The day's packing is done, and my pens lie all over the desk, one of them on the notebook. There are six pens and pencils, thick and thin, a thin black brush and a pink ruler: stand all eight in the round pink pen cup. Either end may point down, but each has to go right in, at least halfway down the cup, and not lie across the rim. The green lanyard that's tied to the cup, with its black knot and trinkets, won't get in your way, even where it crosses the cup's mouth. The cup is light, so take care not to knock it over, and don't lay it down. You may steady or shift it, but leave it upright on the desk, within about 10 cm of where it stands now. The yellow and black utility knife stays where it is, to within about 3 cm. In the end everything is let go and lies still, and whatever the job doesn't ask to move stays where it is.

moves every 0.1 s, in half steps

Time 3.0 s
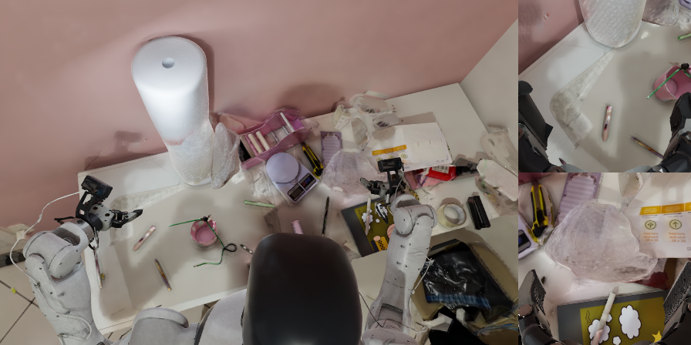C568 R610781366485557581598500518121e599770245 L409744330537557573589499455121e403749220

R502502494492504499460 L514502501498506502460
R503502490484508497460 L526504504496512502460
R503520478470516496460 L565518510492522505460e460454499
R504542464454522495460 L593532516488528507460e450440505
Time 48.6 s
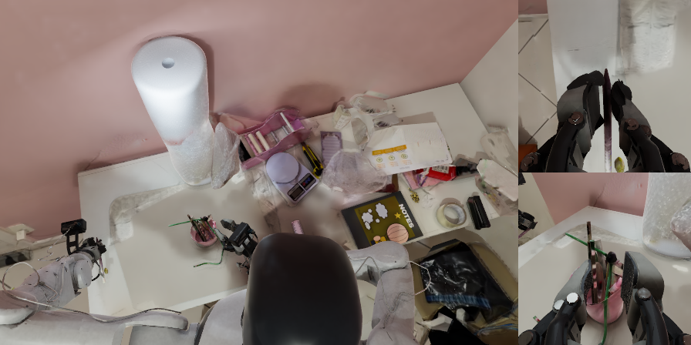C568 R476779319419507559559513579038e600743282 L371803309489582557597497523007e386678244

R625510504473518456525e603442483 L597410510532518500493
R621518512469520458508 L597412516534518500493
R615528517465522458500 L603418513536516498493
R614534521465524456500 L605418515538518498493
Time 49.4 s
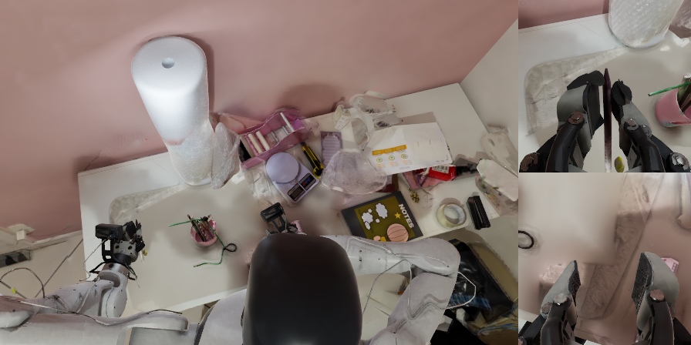C568 R522798322466580549586505550054e618724281 L414769317513535593599488491007e388672242

R602562533458526469500 L618448520541516487493
R596570530458526471500 L620450520543518483493
R578576525465522478500 L624456522543516481493
R565578520471518484500 L622464524543516479493
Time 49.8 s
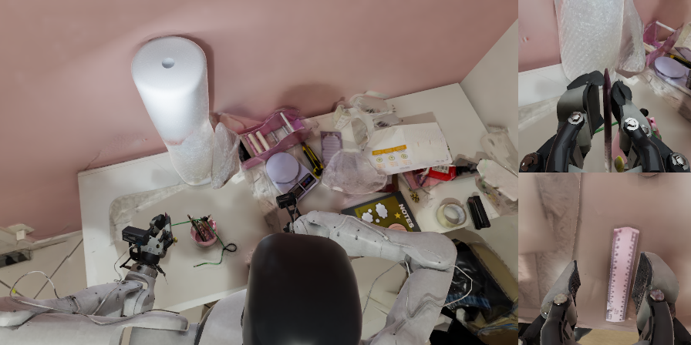C568 R540813327489596527594501535054e615721284 L440759321527503596595483474007e383691242

R539560510481512489500 L614478523539514477493
R516540503490506495500 L598492522533510480493
R502518500 L563504514523508486493
R502506500 L529512510515504491493
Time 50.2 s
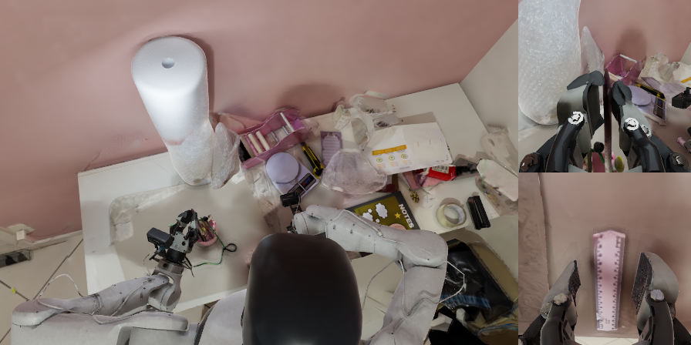C568 R543820328493598521595500531054e612723285 L457758324534480592590478462007e383715243

L508510505508500495493
L502502502
hold
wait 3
R502506500 L500512500
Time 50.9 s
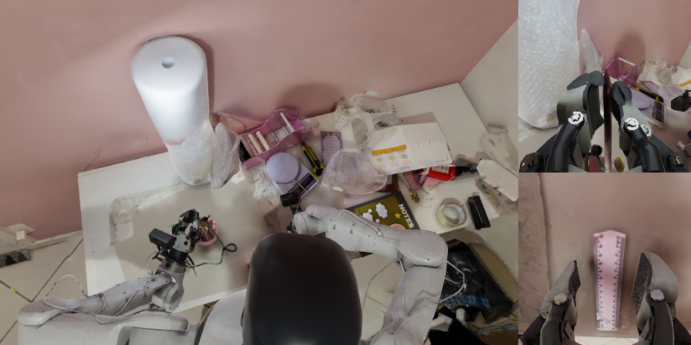C568 R543820328493598521595500531054e612723285 L458759325533477591590477462007e384719243

R502512500 L500528500
R500518500 L500552498
R500520500 L502570494
R502514500 L501578492
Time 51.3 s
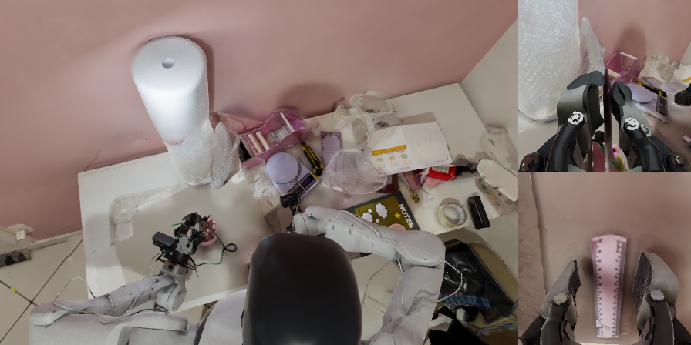C568 R543823328493598520595500531054e611725285 L458769324533476591590478462007e387728242

R502508500 L501580492
R500504502502500500460 L502572494
R500504502500500500460 L502566494
R500502500500500500460 L502544494
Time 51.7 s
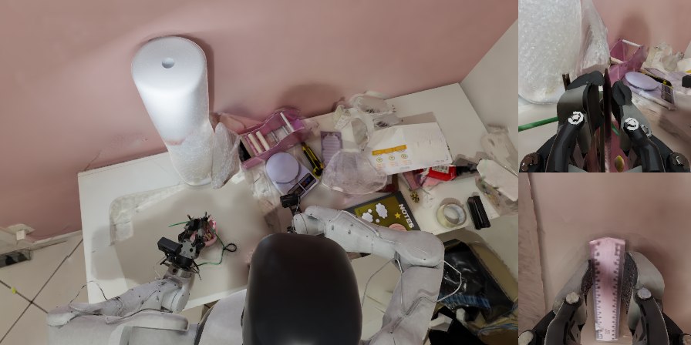C568 R543824328493598521595500531029e611725285 L459782324533476591590478462007e391737241

R502502498500500498471 L500528496e511518483
R502502498500500498471 L500514498498500500514e505510484
R500502498500500500471 L498510500498500500512
L500504500500500500509
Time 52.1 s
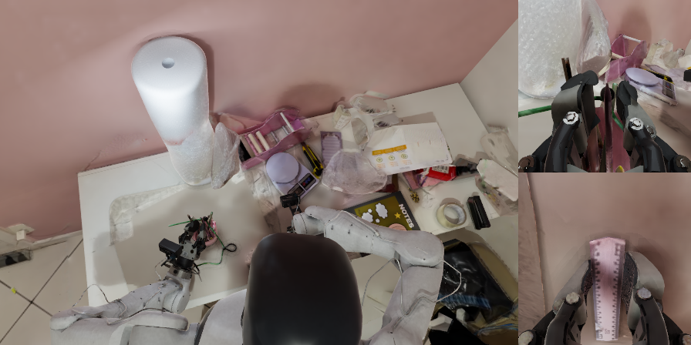C568 R543824328493598521595500530029e611725285 L459785323533477591590478462018e392739239

hold
hold
hold
hold
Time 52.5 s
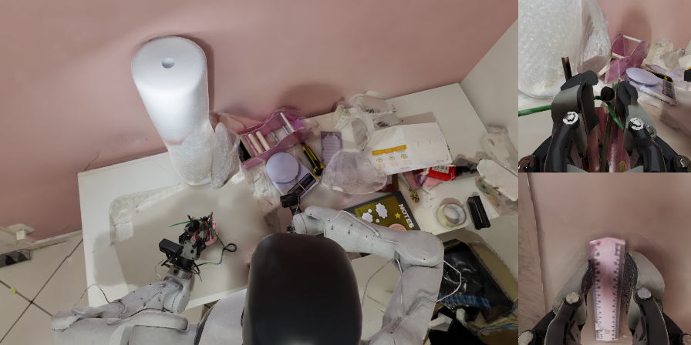C568 R543824328493598521595500530029e611725285 L459785323533477591590478462018e392739239

hold
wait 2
R498488498502498502490 L495488488
R494474498506496502490 L493478478
R472438502514492507490 L483450455
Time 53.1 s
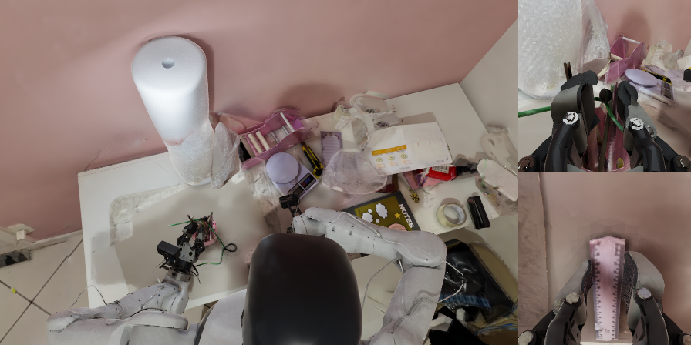C568 R542820327492597523595500532029e612724285 L457781320533477592590478462018e390735238

R448412503523486513490 L476426435
R426404503529482516490 L471416424498502500532
R418408501531482518490 L469416422498502500532
R412412498531480520490 L463418424492500503520e475378510
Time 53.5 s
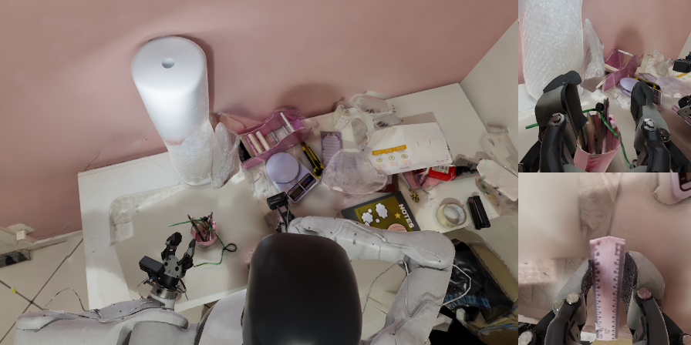C568 R527802327477589540590503544029e614721285 L450763305533477592590478462048e383716238

R410414498531480522490 L459420428486500507500e484358531
R446450498517488513490 L475452456492500503500
R441452494517488515490e496518498 L458488499481492509500
R420436497528484522490e492526499 L430498529467484518500
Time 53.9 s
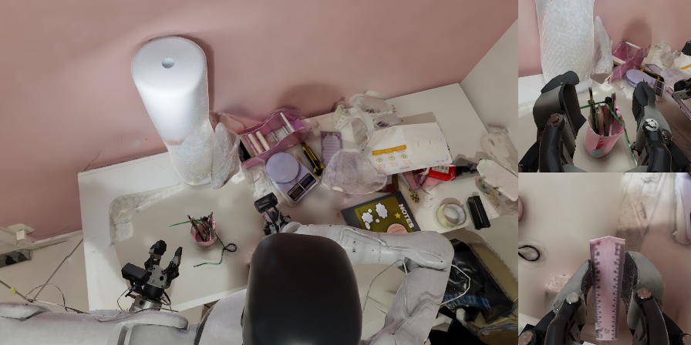C568 R513790327462577552584505554029e613722285 L441756300530492595593479469050e382696242

R401424490530480528490 L438526556463486520500
R401428488528480528490 L455552579467488518500
R401428490528480530490 L468560590473490512500
R401432490526480532490 L470560594477490510500
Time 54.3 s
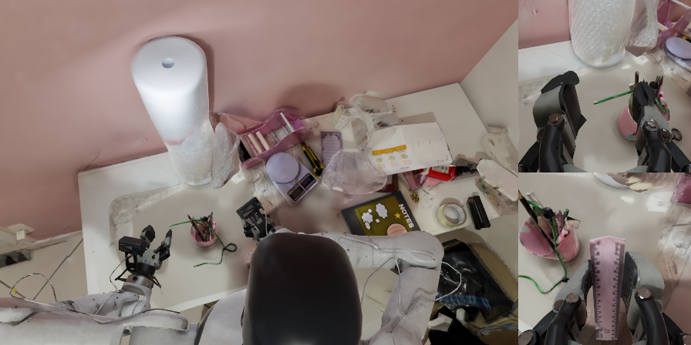C568 R495776326442557558575508566029e609726286 L432767313521518596597484482050e383685242

R401434490524480532490e470550498 L474564596478492507500
R401436492524482532490e462554496 L476564598480492507500
R399440495520484537490 L478558590484492507500
R397442495520482537490 L481552581488492505500
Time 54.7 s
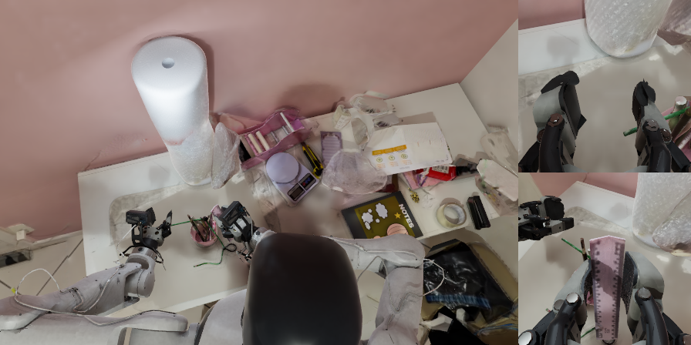C568 R471761324421525555560513579029e600737286 L426784333513536592599488491050e382697243

R406458496518484535490 L486534557492494503500
R412472496516486533490 L492516535494496502500
R446500498509492521490 L497506516
R476516500503496512490e479534483 L500498506
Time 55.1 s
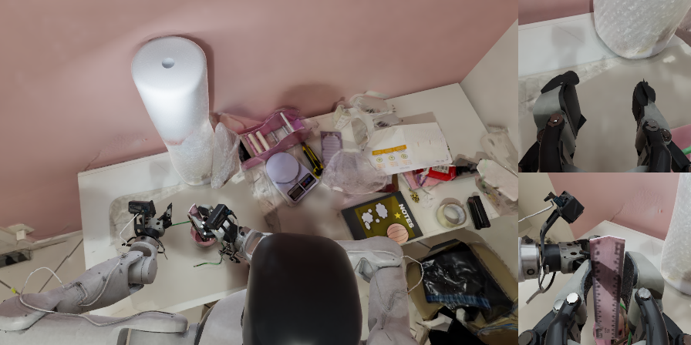C568 R457756323413504549549516586029e591744285 L425788339510540591599489494050e382703243

R494514502e493522486
R498502504
R500494502
hold
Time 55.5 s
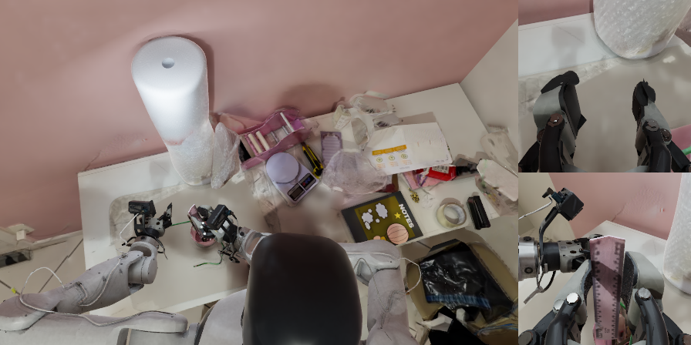C568 R456758323413503549549517586029e590746284 L425788339510540591599489494050e382703243

hold
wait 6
R500514502
R500528502
R502556500
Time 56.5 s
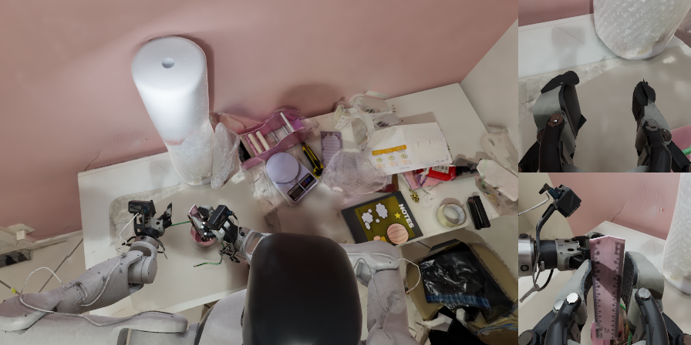C568 R457761324413502549549517586029e590748283 L425787339510540591599489494050e382703243

R502572494
R501582492
R499580492
R500572494
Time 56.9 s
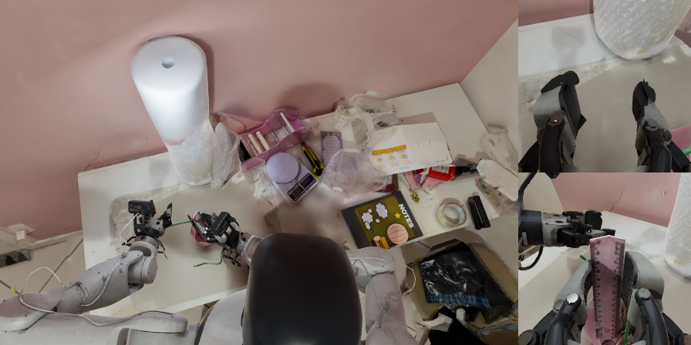C568 R457774323413502549549517586029e588752280 L425787339510540591599489494050e382703243

R500566494e488532475
R500546494e491524479
R500528498
R496510498500500500514
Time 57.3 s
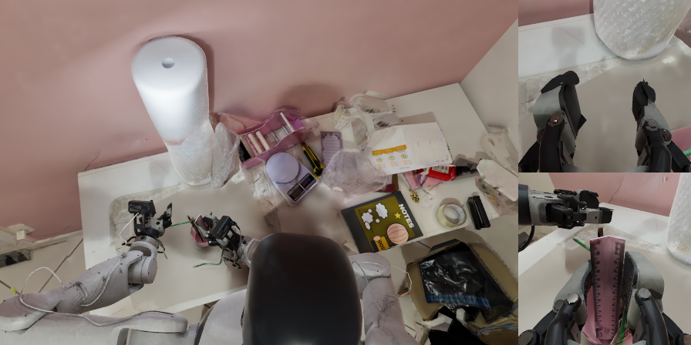C568 R457783322413502549549517586029e587756276 L425788339510540591599489494050e382703243

R498508498500500498513
R498504496500500500510
R498504498
R498504498
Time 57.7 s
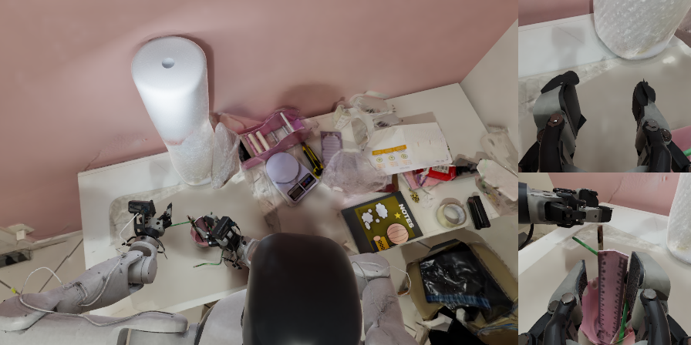C568 R457784322413502550549517585040e587756276 L425788339510540591599489494050e382703243

R498502498
hold
R508490493
R515478491
R545452489500500500530
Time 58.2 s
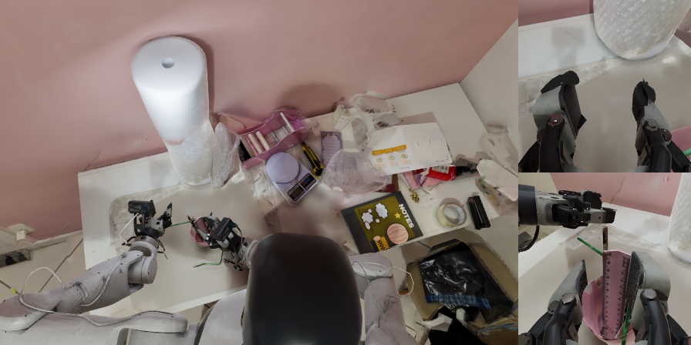C568 R460781320413503549549517586045e591755276 L425788339510540591599489494050e382703243

R569430487500500500530
R588424498502500500518
R597430508
R598450522e590468468
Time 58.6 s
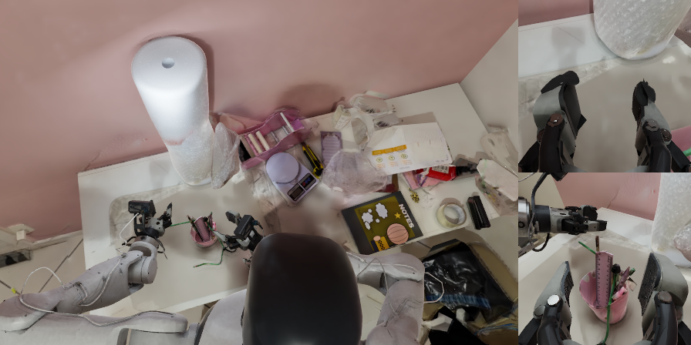C568 R474769319413503549548517586069e606748275 L425788339510540591599489494050e382703243

R592464526e578474461
R566482524
R539494517
R517496509
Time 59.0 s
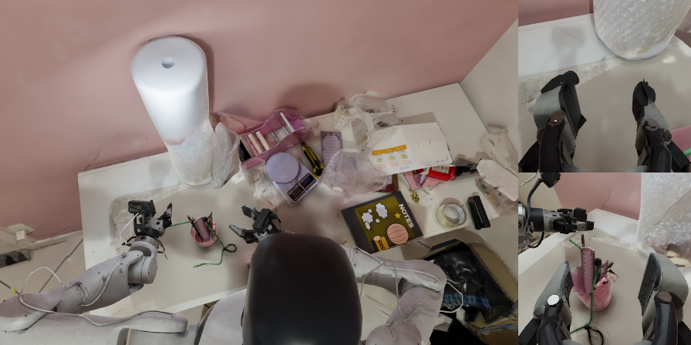C568 R488765322413503549548516586069e617745269 L425788339510540591599489494050e382703243

R509496507
R502496504
R502496504
R502498502
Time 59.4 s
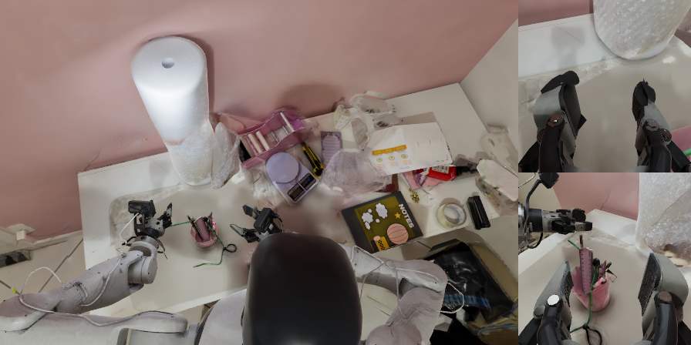C568 R488764323413503549549516586069e617744269 L425788339510540591599489494050e382703243

hold
hold
hold
hold
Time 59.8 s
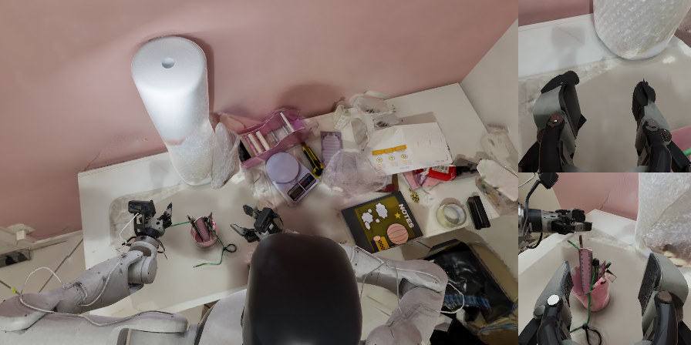C568 R488764323413503549549516586069e618744269 L425788339510540591599489494050e382703243

hold
hold
hold
hold
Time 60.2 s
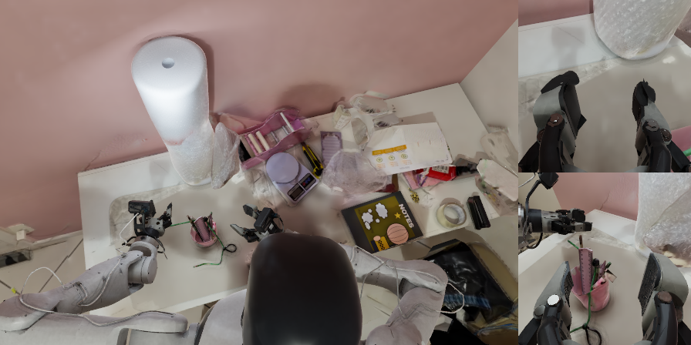C568 R488764323413503549549516586069e618744269 L425788339510540591599489494050e382703243

hold
hold
hold
hold
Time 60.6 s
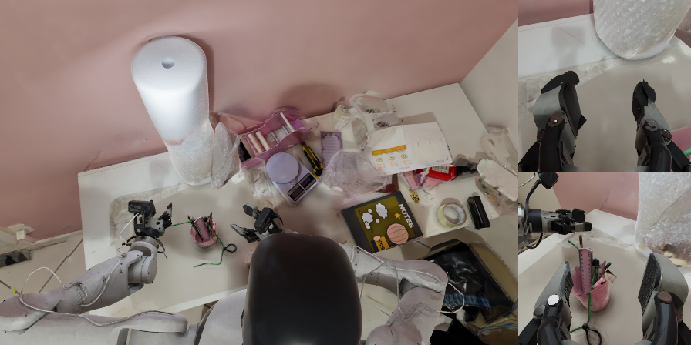C568 R488764323413503549549516586069e618744269 L425788339510540591599489494050e382703243

done
